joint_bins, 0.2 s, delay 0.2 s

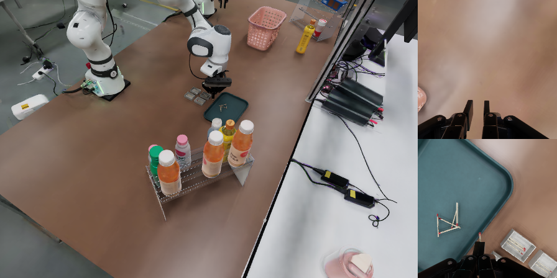R joints 27 24 -7 -124 3 145 74, 524 -331 62, -1 -1 -100, -82 -57 2, 1. L joints -58 -9 4 -129 0 125 2, 320 124 292, 4 -7 -100, -80 -60 1, 18. Camera 888 -1139 884, -24 54 -81, 87 49 6

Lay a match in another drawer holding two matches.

127 128 129 128 128 128 128 0 128 128 128 128 128 128 128 52
